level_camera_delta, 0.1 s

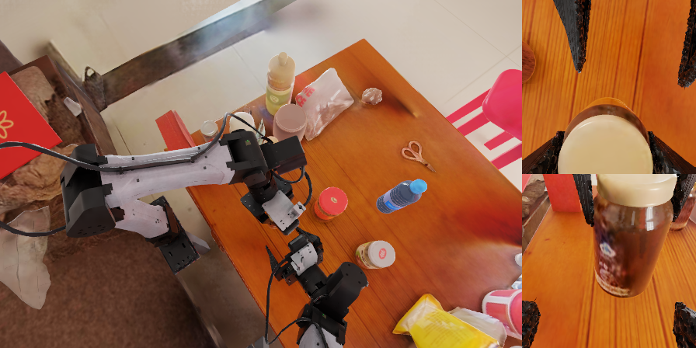R 56 710 77, -52 35 78, 83 -1 56, 86. L 35 668 134, 28 90 -33, -76 0 -65, 49. Camera 796, 0 94 33, 100 0 0

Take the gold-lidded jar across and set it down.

R496502521499504501501 L504490487501504499480
